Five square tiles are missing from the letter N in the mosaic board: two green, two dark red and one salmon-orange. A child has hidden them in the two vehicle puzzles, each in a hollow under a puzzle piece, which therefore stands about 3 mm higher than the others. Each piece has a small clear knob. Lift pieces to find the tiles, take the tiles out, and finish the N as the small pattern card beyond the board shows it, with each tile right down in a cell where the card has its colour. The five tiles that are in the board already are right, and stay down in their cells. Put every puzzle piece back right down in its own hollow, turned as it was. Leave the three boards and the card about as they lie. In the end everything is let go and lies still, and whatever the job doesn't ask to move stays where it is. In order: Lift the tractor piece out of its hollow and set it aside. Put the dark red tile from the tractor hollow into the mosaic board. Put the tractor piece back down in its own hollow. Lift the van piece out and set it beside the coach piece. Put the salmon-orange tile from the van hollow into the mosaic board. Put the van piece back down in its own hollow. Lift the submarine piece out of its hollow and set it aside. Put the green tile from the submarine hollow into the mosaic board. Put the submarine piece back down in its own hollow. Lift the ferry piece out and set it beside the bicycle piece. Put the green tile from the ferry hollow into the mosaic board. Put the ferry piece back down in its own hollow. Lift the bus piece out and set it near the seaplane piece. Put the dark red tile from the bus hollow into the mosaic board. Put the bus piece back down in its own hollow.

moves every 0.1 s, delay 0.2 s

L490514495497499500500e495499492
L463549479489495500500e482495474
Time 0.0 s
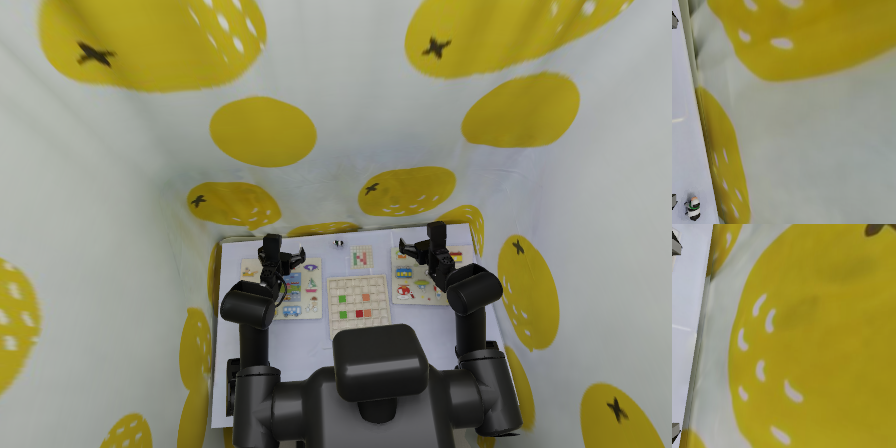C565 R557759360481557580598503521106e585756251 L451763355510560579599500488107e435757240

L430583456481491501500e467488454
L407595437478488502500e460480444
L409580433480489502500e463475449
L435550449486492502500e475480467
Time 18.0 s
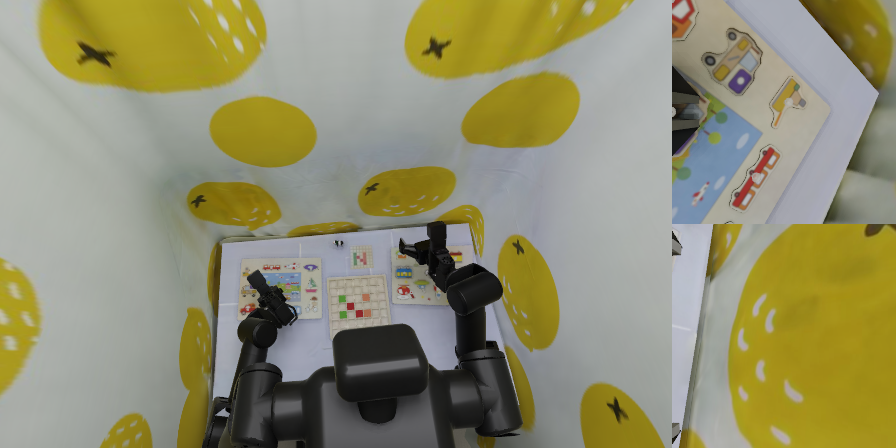C565 R557759360481557580598503521106e585756251 L428807326464582545579501561007e427752221

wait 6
L500494501500500500495
L500488501500500500495
L495481502501500500495
L491479502501500500505
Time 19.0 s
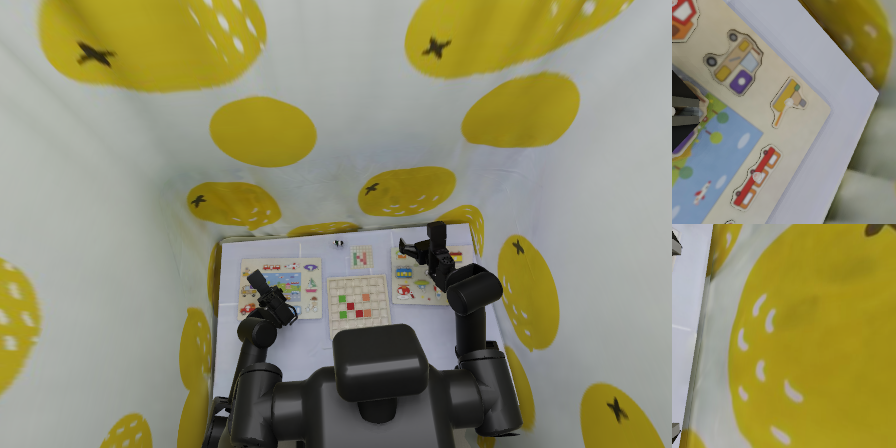C565 R557759360481557580598503521106e585756251 L428805326465582544579501561007e426752221

L479486503
L472495503
L465500503e490495500
L464501502e490495501
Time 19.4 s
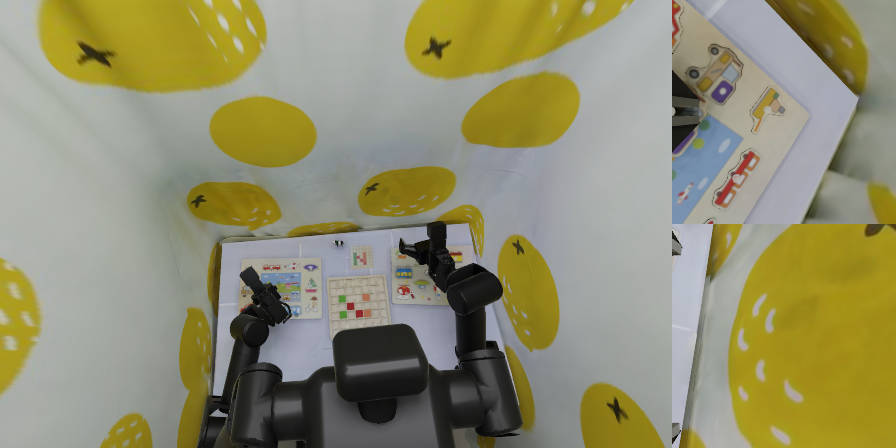C565 R557759360481557580598503521106e585756251 L422799327465582545579500561007e423750221

L472507501
L480514501
L491518499
L497517499
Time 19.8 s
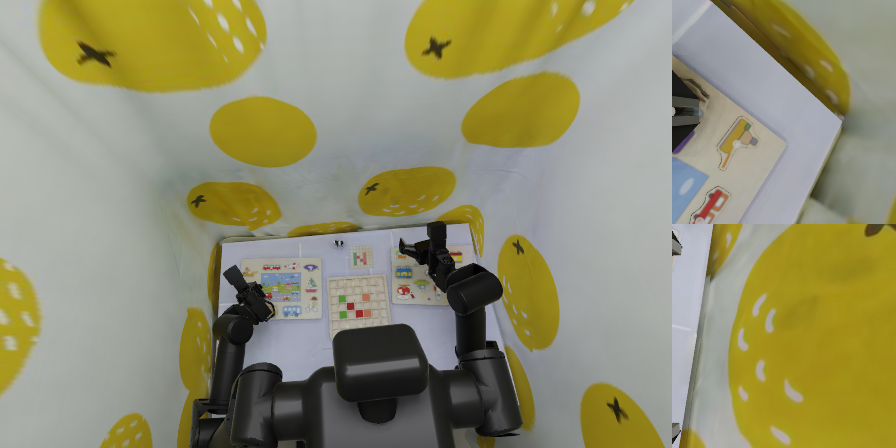C565 R557759360481557580598503521106e585756251 L411801328465582545579500561007e419749221

L501511499
L502505499
hold
hold
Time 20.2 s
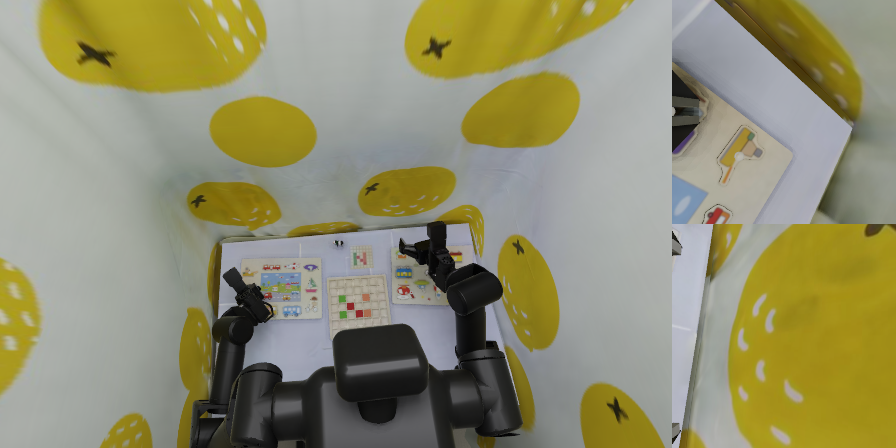C565 R557759360481557580598503521106e585756251 L410805328464582545579501561007e419749221

L501502500
L500503500
L500504499
L500504499
L501504499
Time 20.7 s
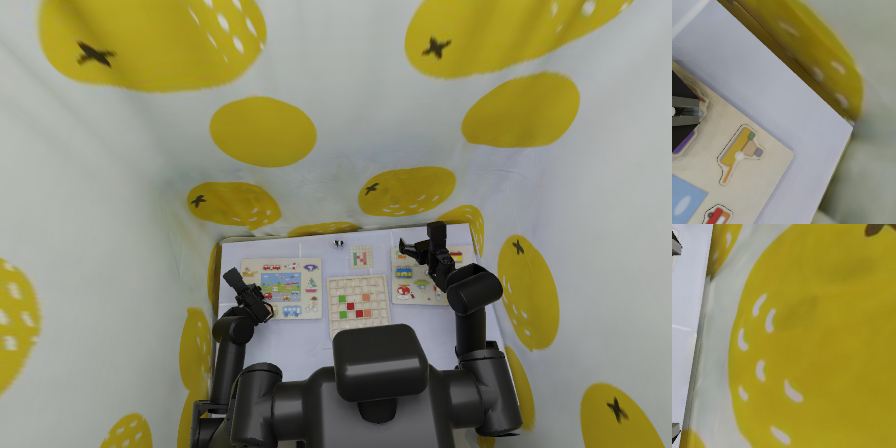C565 R557759360481557580598503521106e585756251 L410806328464582545579501561007e420749221

L501504500
L500503500
L500503501
L500502501
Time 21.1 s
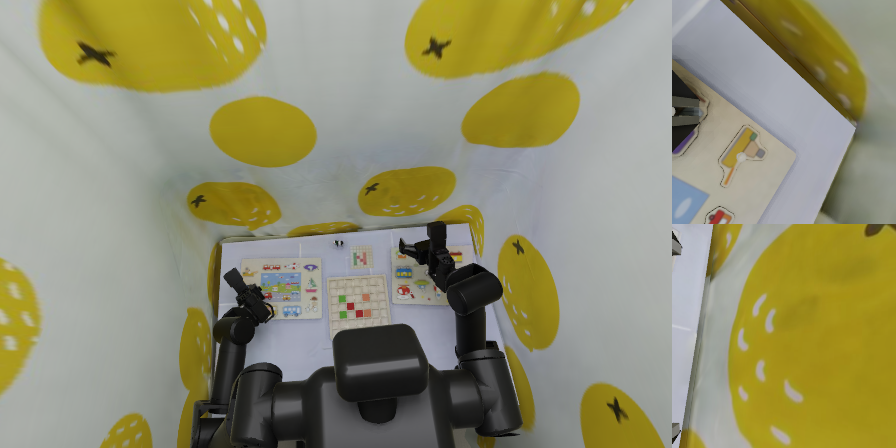C565 R557759360481557580598503521106e585756251 L410807328465582545579501561007e420749222

hold
hold
hold
L500500500500500500515
L500500500500500500515
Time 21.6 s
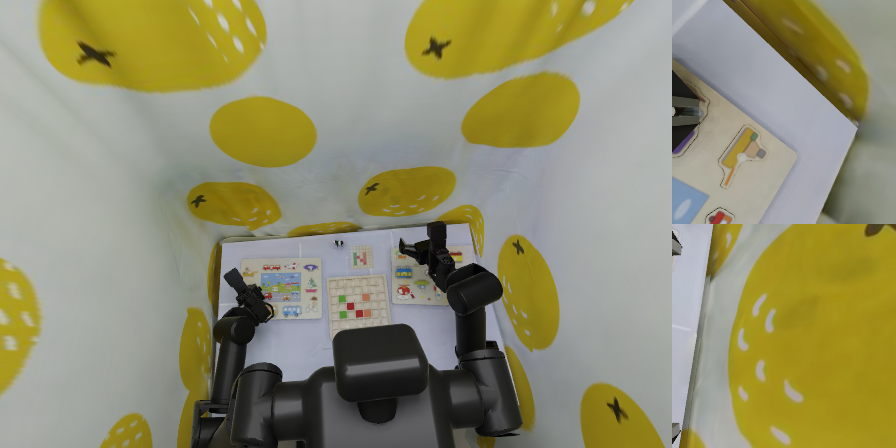C565 R557759360481557580598503521106e585756251 L410808328464582545579501561007e420749222

L500499500500500500512
hold
L500492500500500500520
L500486500500500500520
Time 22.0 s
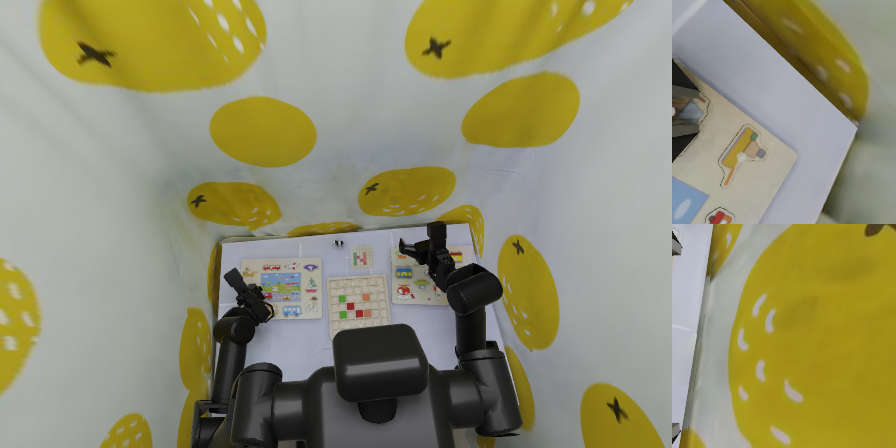C565 R557759360481557580598503521106e585756251 L410808328465582545579501561021e420749222

L499483500500500500532
L499483500500500500522
L498490500500500501514
L498496500
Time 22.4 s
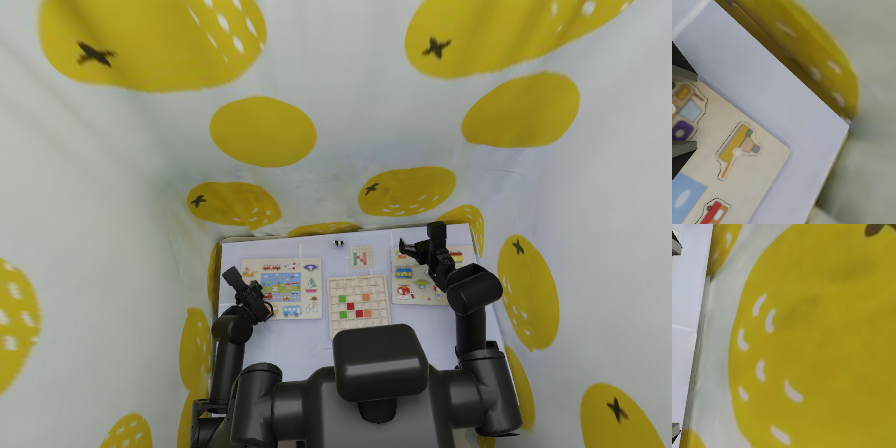C565 R557759360481557580598503521106e585756251 L410802328465582545579500561056e419749222

hold
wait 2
L501499500500502500500e500499499
L507499500502506501500e502500495
L513498499504511501500e505499489
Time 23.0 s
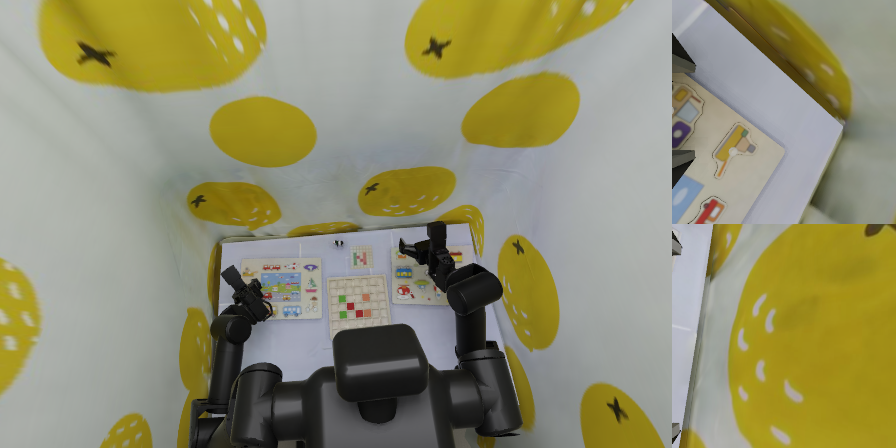C565 R557759360481557580598503521106e585756251 L410801328465582545580501561059e419748221

L521499495504515501500e508499483
L523498491503517501500e510498480
L526499486502519501500e511497477
L525500480501519501500e512496475
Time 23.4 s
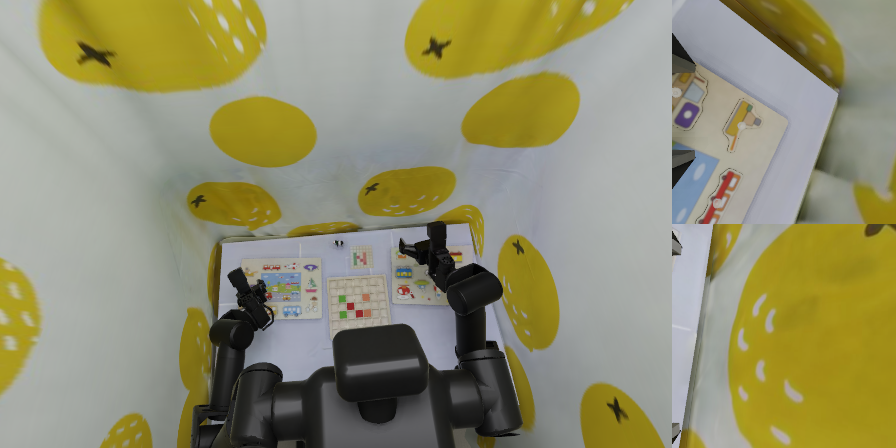C565 R557759360481557580598503521106e585756251 L418800328474578556590499543059e422748216

L524502474498518500500e512495474
L520503470496517500500e512494475
L515503470496514500500e511493477
L511503471495510500500e510493480
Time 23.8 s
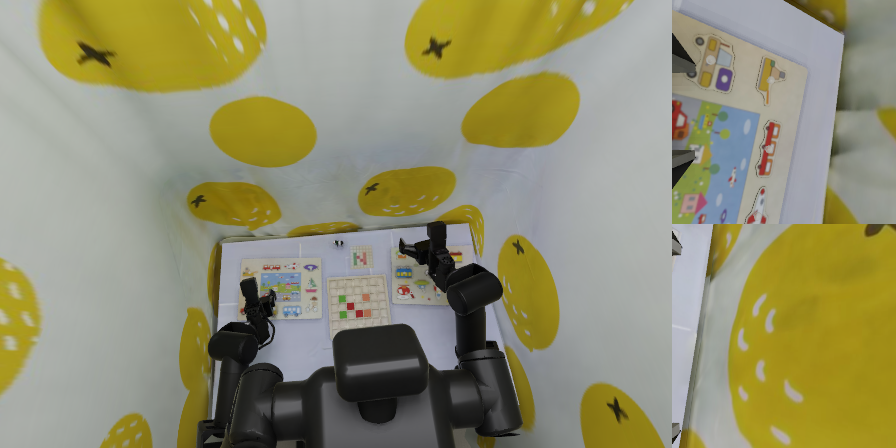C565 R557759360481557580598503521106e585756251 L427800319489579561599500517059e426746207

L507502476496507499500e507494485
L503500485498504499500e505496490
L501501492e502498495
L501501497
